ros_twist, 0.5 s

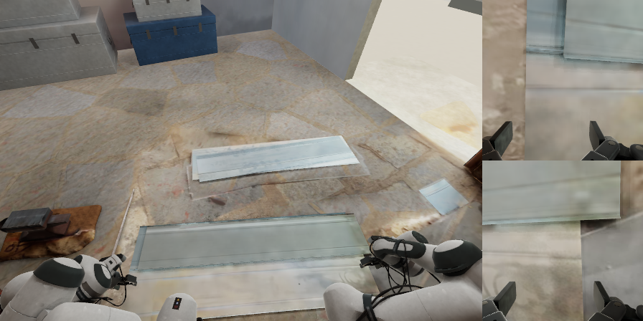R 307 -619 45, 0 22 -98, -4 -97 -22, 89. L 285 610 45, 1 -23 -97, 7 -97 23, 89. Camera -51 62 1292, 68 -4 -73, -6 -100 0

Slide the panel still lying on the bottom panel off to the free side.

right_twist: {linear: {x: 0.045, y: 0.024, z: 0.001}, angular: {x: 0.00, y: 0.00, z: -0.73}}
right_gripper: {position: 0.089}
left_twist: {linear: {x: 0.052, y: -0.080, z: 0.002}, angular: {x: 0.01, y: -0.01, z: 0.73}}
left_gripper: {position: 0.089}
